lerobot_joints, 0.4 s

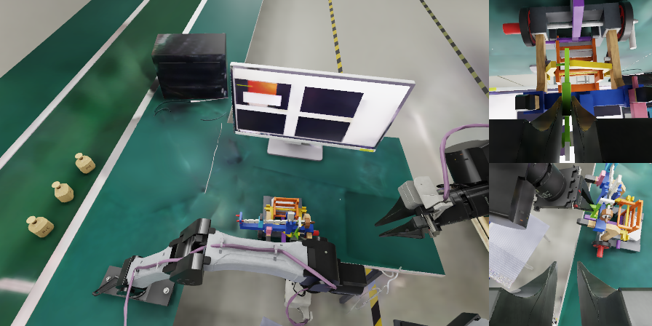R joints 39 75 92 -71 -50 -54, 142 -161 335, -19 83 -53, 95 28 10, 20. L joints -85 134 127 -87 -32 89, 159 -8 155, 53 10 -84, -10 99 6, 8. Camera -141 80 869, 60 11 -79, 18 -98 0
{"right_j1.pos": 39.0, "right_j2.pos": 75.3, "right_j3.pos": 91.9, "right_j4.pos": -71.4, "right_j5.pos": -49.7, "right_j6.pos": -54.1, "right_grip.pos": 23, "left_j1.pos": -84.8, "left_j2.pos": 133.7, "left_j3.pos": 126.9, "left_j4.pos": -86.8, "left_j5.pos": -32.2, "left_j6.pos": 89.0, "left_grip.pos": 9}

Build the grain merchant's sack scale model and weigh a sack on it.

{"right_j1.pos": 39.0, "right_j2.pos": 75.3, "right_j3.pos": 91.9, "right_j4.pos": -71.4, "right_j5.pos": -49.7, "right_j6.pos": -54.1, "right_grip.pos": 22, "left_j1.pos": -84.6, "left_j2.pos": 132.8, "left_j3.pos": 125.8, "left_j4.pos": -85.4, "left_j5.pos": -31.2, "left_j6.pos": 89.3, "left_grip.pos": 0}
